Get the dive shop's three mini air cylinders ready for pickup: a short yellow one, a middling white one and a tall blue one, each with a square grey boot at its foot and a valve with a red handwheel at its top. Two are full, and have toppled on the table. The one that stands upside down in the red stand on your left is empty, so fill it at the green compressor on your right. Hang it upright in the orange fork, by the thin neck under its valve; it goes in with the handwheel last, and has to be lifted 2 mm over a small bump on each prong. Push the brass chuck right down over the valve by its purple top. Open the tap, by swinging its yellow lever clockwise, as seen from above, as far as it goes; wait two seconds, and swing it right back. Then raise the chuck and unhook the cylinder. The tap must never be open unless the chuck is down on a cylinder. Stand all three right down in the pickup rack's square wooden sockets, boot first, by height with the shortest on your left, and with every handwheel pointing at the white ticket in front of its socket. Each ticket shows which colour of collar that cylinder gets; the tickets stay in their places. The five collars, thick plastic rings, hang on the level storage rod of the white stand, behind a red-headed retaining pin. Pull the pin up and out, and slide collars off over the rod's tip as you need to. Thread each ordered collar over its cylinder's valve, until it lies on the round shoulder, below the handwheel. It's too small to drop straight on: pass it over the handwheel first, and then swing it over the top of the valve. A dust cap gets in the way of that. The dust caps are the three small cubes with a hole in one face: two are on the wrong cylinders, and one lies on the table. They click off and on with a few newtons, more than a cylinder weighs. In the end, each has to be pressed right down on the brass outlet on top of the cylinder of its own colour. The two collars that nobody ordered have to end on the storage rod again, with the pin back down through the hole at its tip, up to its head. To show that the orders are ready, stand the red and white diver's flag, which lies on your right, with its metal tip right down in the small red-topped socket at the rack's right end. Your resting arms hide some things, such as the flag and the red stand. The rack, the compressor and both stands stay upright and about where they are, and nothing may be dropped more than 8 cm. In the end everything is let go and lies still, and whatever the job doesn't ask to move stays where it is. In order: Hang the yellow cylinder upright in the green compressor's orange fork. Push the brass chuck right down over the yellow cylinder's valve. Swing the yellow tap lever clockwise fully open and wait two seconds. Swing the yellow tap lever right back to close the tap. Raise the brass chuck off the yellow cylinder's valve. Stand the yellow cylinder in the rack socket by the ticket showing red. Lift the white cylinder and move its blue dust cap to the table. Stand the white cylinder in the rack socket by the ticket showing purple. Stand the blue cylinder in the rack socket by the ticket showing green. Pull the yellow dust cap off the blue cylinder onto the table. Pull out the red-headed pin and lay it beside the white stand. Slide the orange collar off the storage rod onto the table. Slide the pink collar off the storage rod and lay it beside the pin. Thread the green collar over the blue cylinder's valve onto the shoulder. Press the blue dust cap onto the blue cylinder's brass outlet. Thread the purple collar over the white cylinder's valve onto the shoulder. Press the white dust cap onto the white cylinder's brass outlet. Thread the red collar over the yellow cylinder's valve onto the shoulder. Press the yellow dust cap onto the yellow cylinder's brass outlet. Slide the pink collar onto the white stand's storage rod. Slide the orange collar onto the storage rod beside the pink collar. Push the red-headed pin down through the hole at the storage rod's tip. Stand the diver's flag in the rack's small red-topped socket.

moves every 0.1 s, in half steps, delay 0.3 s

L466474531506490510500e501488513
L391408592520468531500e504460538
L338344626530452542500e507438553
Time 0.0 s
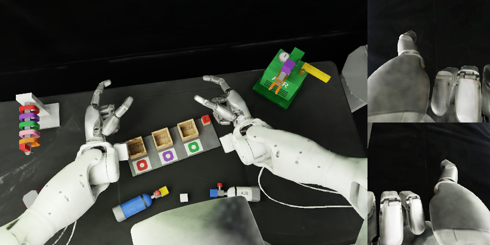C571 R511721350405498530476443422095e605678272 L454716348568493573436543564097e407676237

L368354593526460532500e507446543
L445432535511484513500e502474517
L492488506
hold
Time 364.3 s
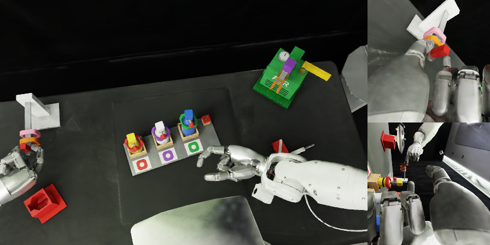C571 R513715292409499459534442426039e623661262 L392720308488526596599496514031e388650201

L500484484
L500482484
L500490490
L499498496
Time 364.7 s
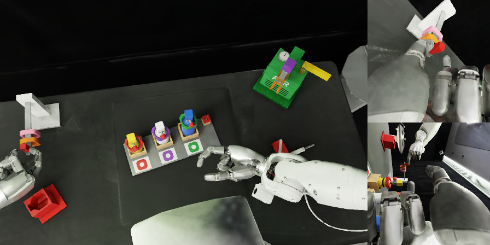C571 R513715292409499459534442426039e623661262 L392717305488526596599496514031e388649196

hold
hold
R500502498502498498500e500498502
R502510492506494493500e499494504
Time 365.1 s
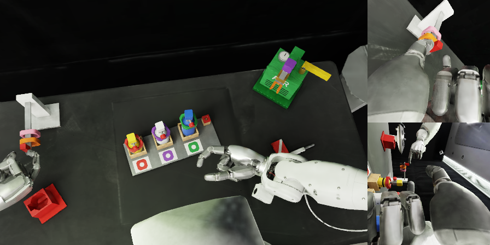C571 R513715292409499459534442426039e623661262 L392715303488526596599496514031e388649193

R505522487509488486500e499490504
R511534480515482477500e499484506
R519544478521478470500e498476508
R532552478524476464500e498472508
R545558483528474459500e498468508
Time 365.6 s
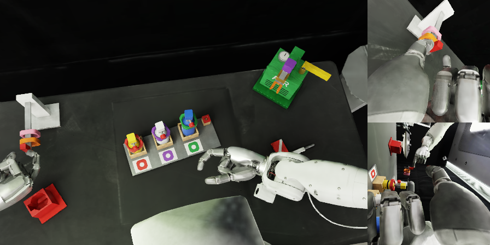C571 R514720289413512452534444425039e623659263 L392715303488526596599496514032e388649193

R559564493530472456500e498464508
R573566504533472452500e499462506
R588564520538474449500e499460504
R601558533540474448500e500458500
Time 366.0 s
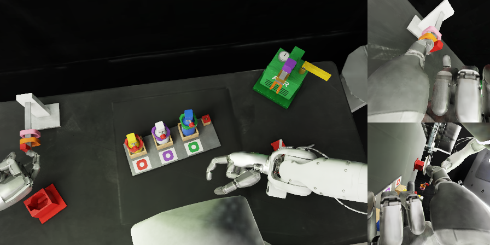C571 R524733285433547442534450420039e622652265 L392715303488526596599496514032e388649193

R611548545541476446500e500458498
R614536556540480448500e501460494
R615522565540482452500e502462492
R614508569539484453500e502462490
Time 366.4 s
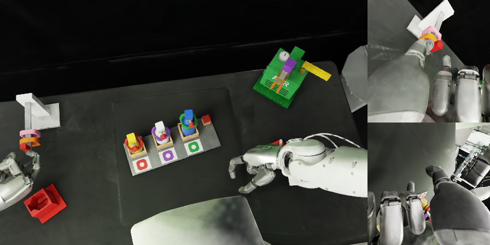C571 R545746292470583452532462413039e622644265 L392715303488526596599496514032e388649193

R607496569538486457500e502464490
R596488565533488462500e503470488
R582482555530490468500e503474488
R566480546524492475500e502478490
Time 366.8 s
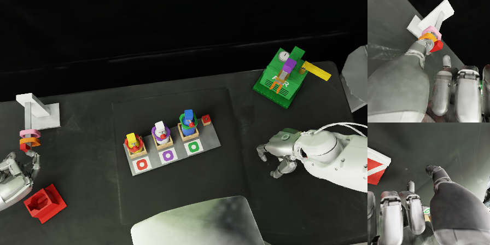C571 R570748306506597478532477408039e623637263 L392715303488526596599496514032e388649193

R548482533517494481500e502486492
R528490521511496488500e501492496
R510496508505498495500e500496500
hold
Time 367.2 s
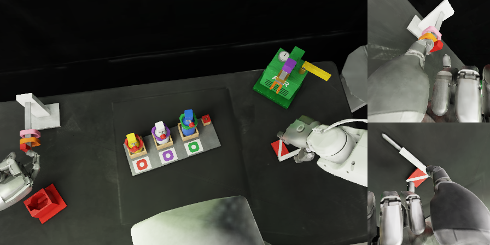C571 R584744316527596497535487407039e623632261 L392715303488526596599496514032e388649193

hold
hold
hold
R507508495510496492496
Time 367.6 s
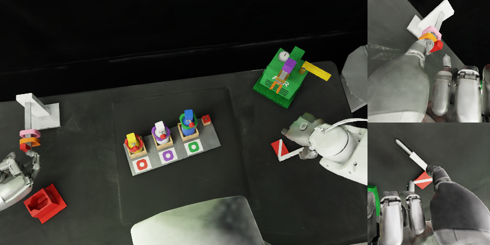C571 R585744317528596499535488407039e623632261 L392715303488526596599496514032e388649193

R512516492520492484500
R510520490518494484495
R508522492515494487500
R505524495508496494500
R500524498
R500524502e503524503
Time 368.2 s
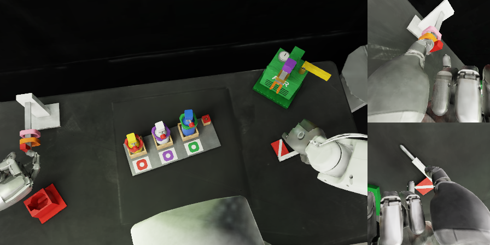C571 R588748316539591513539497408034e622633263 L392715303488526596599496514032e388649193

R500524500e506528501
R502522498500500498494
R500518500500500498494
R500514500500500500486
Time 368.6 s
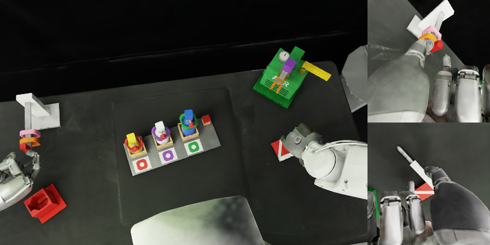C571 R588754315539591514539497408032e621637265 L392715303488526596599496514032e388649193

R500512500500500500489e507516495
R500506500500500500481e508514492
R502504498500500500486
R500502500500500500493
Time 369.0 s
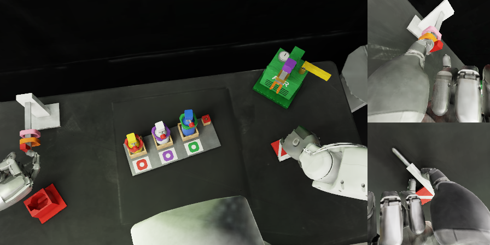C571 R587756316540591515539497408015e621639266 L392715303488526596599496514032e388649193

R500500500500500500493
R502500498500500500493
R500488498
R498478500
